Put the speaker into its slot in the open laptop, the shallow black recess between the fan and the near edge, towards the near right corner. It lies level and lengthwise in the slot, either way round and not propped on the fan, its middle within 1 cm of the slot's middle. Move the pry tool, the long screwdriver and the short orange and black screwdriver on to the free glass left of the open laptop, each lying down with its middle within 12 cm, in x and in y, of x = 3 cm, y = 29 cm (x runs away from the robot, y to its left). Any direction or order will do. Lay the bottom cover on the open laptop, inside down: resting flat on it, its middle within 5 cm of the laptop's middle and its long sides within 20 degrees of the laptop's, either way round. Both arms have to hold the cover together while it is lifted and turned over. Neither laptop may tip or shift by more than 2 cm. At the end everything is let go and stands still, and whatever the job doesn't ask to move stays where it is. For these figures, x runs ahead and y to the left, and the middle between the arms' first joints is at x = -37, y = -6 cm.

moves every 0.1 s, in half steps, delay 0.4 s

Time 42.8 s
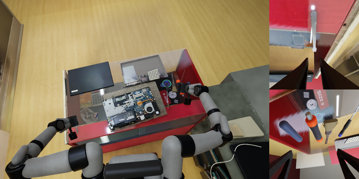C562 R584770392499586551400495506089e591692291 L386778330487593536405500467023e390670253

R504504495497486490500e492488506
R503500498499488491500e494490505
R500500497500492493500e497492502
R500500500e498494501
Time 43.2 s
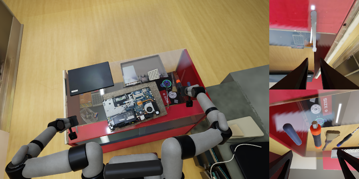C562 R585773389503587549401507493089e589689293 L386778330487593536405500467023e390670253

Re498498501
hold
hold
hold
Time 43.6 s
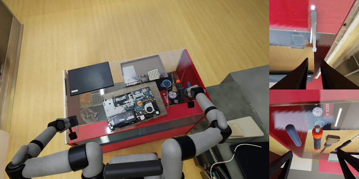C562 R585774387504588548402512486089e588687294 L386778330487593536405500467023e390670253

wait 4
R496512522500498500492
R491522546500496500492
R479526560500496503485
R469532557498496504485
R473542542498498504485
R475546530498498504485
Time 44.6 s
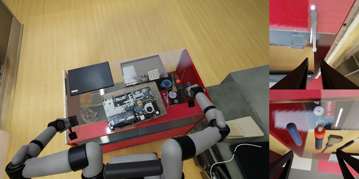C562 R587775391506587549402515485083e586689296 L386778330487593536405500467023e390670253

R482552513497498502485e432522542
R486556501498498501485e431512538
R486538498498498501487
R486512505500498503493
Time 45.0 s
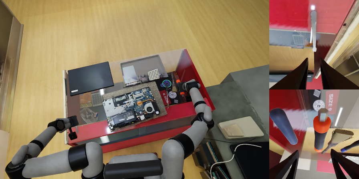C562 R584779401504587549402514483063e576696306 L386778330487593536405500467023e390670253

R491496511501498502485
R504498505500500500485
R506502501497500500485
R504502499497500500485
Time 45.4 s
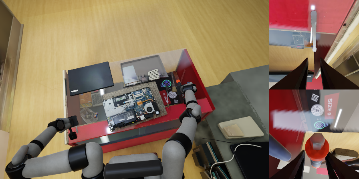C562 R583790401503588548402513483038e563700313 L386778330487593536405500467023e390670253

R504502499497500500492
R503502500498500501492
R503476500498500501492
R503448500
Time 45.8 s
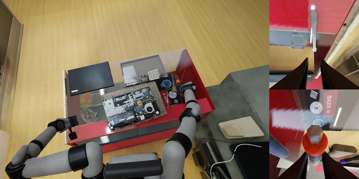C562 R582789402503587549402513483027e563700313 L386778330487593536405500467023e390670253

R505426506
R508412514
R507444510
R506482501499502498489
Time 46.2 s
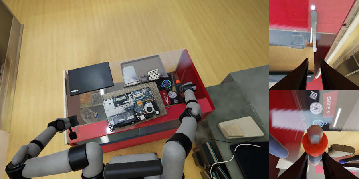C562 R582789402503588548402513482026e563699313 L386778330487593536405500467023e390670253

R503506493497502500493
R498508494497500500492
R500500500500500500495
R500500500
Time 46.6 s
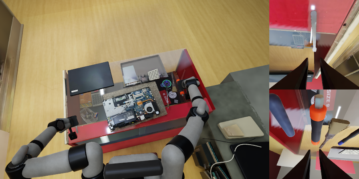C562 R582774404502587549402512482013e568689310 L386778330487593536405500467023e390670253

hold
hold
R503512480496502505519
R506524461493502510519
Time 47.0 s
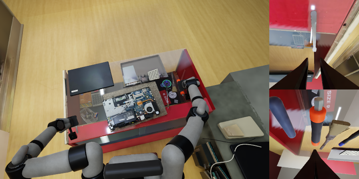C562 R582775403502587549402513482000e568689310 L386778330487593536405500467023e390670253

R512530452492504513534
R516530454491506511522
R506516471494502509512
R499516481497500507510
R494522485499500506509
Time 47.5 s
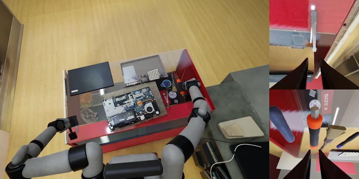C562 R583777399499588547402508483021e570689309 L386778330487593536405500467023e390670253

R497526482496500505505e515518489
R499518488e515516489
R501514492
R501512494
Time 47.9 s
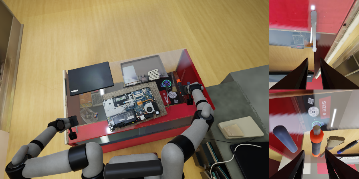C562 R585780394497590544401504485040e574690307 L386778330487593536405500467023e390670253

R498512497
R498512497
R499514498
R499514498
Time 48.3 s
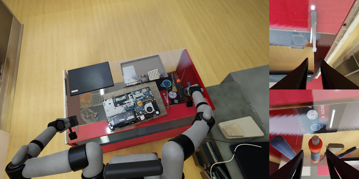C562 R585785392495590543401502485044e575693305 L386778330487593536405500467023e390670253

R496508501
R496502501
R497500502
hold
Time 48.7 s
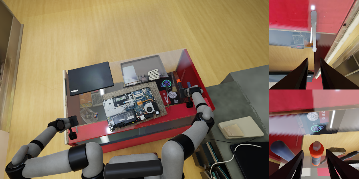C562 R585787391495590542401502485044e575694305 L386778330487593536405500467023e390670253

hold
R496504501
R497510500
R497512500
R499512498
R497508500
R498508501
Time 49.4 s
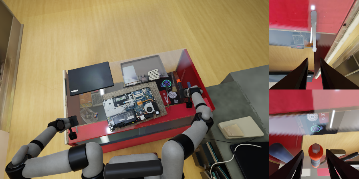C562 R585788391495590543401501485044e575695306 L386778330487593536405500467023e390670253

R498508501
R497508500
R497508500
R497510500
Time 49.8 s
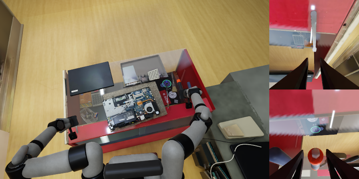C562 R585790391495590542401501485044e574697306 L386778330487593536405500467023e390670253

R497512500
R496516498
R500500500
R500500500
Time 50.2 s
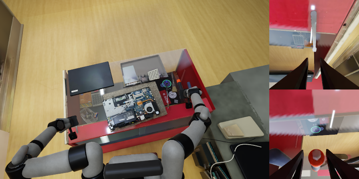C562 R585791392495590543401501485044e573697307 L386778330487593536405500467023e390670253

hold
hold
R496498498
R493498497
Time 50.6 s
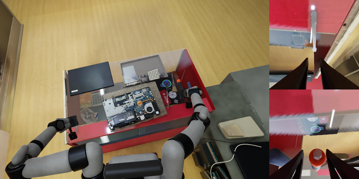C562 R585791392494590543401501485045e572698307 L386778330487593536405500467023e390670253

R495500496500500500460
R496498498501500502460
R502498499500502500469
R504498499502502499472
R503500500500502500472
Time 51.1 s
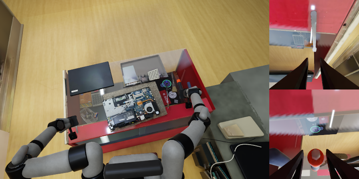C562 R584791392494590543401501484037e573698307 L386778330487593536405500467023e390670253

R502500499500500500472
R500472500
R503444500
R506422505
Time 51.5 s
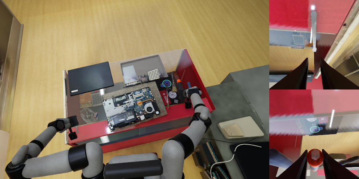C562 R584791392494590543401501485028e574697306 L386778330487593536405500467023e390670253

R511414512
R507446510
R504480502
hold
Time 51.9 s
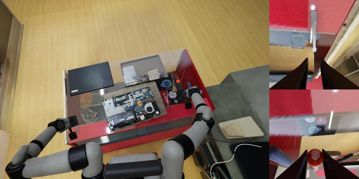C562 R583786390493591542401500484028e576694305 L386778330487593536405500467023e390670253

R496502498
hold
hold
R475498489 L487474507495488496500
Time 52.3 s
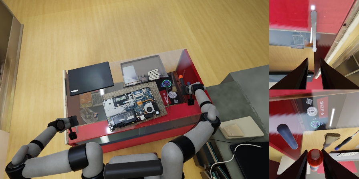C562 R585777392494590544401501484028e579687303 L386778330487593536405500467023e390670253

R446492477500498500490 L475448513493478493500
R438488476 L463432524496476498500
R445478485503496500490 L460430524496476498500
R448478486 L466436517492474496500
R448482483 L467440519493476497500
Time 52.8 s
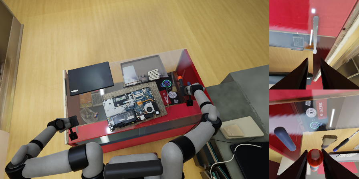C562 R583777391494590543401501485028e580687302 L387778329489594532406501465023e390670253

R442488481502496499490 L469436522495478496500
R440488479 L474436519493476493500
R442486485 L471438518494476495500
R441488483503496500490 L472436523495478496500
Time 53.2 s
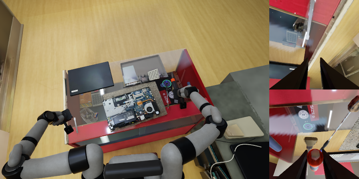C562 R568776384493590542402500482028e583682298 L379763333486596524416501446023e391665253

R440490482 L472436520494476495500
R442492481501496502490 L475440520494478495500
R439494480 L486464515499488498500
R436494480503496500490 L499492508
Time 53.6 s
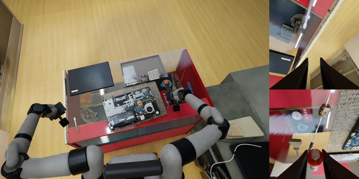C562 R556775379493591542402501480028e584680296 L373751335486598516426500433023e391663254

R436494480 L502502503
R438494483 L504502502
R432492480503496500490 L502500503
R432494480501494502490 L502502503
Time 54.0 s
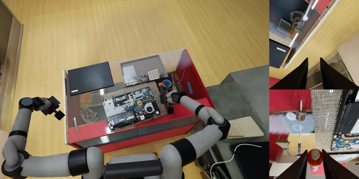C562 R545775374492591542402501478028e584679296 L369741338487598511435500424023e391663256

R432494480
R432494480503496500490
R432494478
R431494476
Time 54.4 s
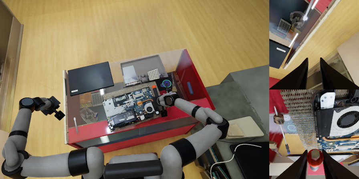C562 R533775369491591542403502476028e583679296 L369741338487598511435500424023e391663256

R430494479501496502490
R432496478500494503490
R431498476e488522514
R431498473501496502490e486526515
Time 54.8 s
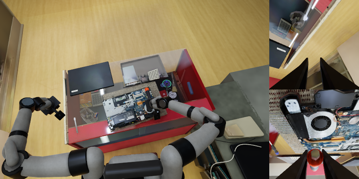C562 R522775365490591541403502474028e581680298 L369741338487598511435500424023e391663256

R433500472
R431498476
R428498476501496502490
R428496473500494503490
